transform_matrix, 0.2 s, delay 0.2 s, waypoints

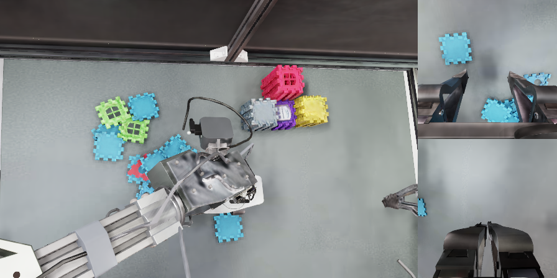R 133 -256 105, 8 43 -90, 2 -90 -43, 0. L 146 67 59, -16 0 -99, 1 100 0, 54. Camera 144 192 713, 16 -20 -96, -5 -98 20
right matrix: 0.997 0.022 0.079 0.133 -0.014 -0.905 0.426 -0.256 0.081 -0.426 -0.901 0.105; gripper: 0.000
left matrix: -0.987 0.013 -0.161 0.146 0.012 1.000 0.003 0.067 0.161 0.001 -0.987 0.059; gripper: 0.054

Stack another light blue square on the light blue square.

right matrix: 0.997 0.017 0.076 0.133 -0.017 -0.905 0.425 -0.256 0.076 -0.425 -0.902 0.104
left matrix: -0.985 0.032 -0.170 0.218 0.031 0.999 0.006 0.155 0.170 0.001 -0.985 0.055; gripper: 0.055
